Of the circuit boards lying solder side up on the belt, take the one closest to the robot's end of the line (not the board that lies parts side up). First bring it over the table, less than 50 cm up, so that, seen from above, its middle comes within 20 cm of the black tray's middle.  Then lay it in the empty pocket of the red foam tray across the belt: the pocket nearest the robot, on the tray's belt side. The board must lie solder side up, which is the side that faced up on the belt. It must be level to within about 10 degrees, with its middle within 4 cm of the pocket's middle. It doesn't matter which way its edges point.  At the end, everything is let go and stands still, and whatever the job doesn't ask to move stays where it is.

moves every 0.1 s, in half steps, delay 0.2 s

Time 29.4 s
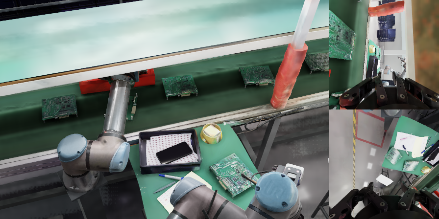C548 R586723355539588528445498584088 L489768577537513408505401488038

L455500518502494501500
L455498518500494500500
L456500516500494500500
L456500516500494500500
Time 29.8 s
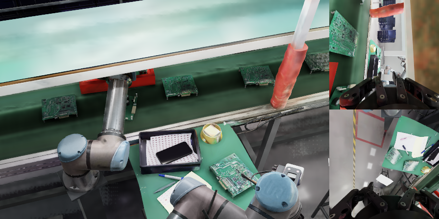C548 R586723355539588528445498584088 L484768579539514409506401488038

L455500515
L455500515500494500500
L455500515500494500500
L455500515501494498500
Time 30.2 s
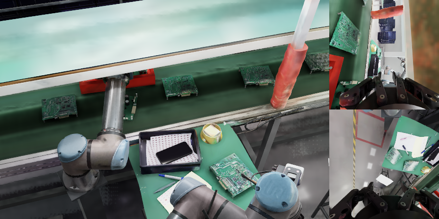C548 R586723355539588528445498584088 L478769581541514410506401488038

L455500515503494500500
L453498514503494500500
L455498515
L454498512500494500500
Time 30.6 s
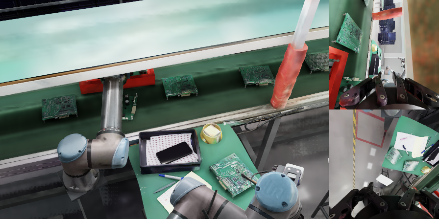C548 R586723355539588528445498584088 L473769582543514411506401487038

L454500512500494500500
L454500512500494500500
L453502511500494500500
L453500511500494500500
